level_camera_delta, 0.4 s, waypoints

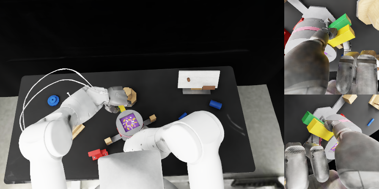R -36 1111 276, -32 95 -3, -83 -30 -48, 21, tips -53 -77 197, -50 -106 196, -30 -76 98, -10 -80 91, 9 -86 81. L -115 1109 432, 2 100 7, 81 -5 58, 20, tips -44 81 191, -44 110 192, -25 80 97, -5 82 92, 13 87 82. Camera 1240, -1 91 41, 100 2 0

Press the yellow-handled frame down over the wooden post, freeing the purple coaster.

R509430599500468500479t500500500i500500500 L470430572499469500480i500500500
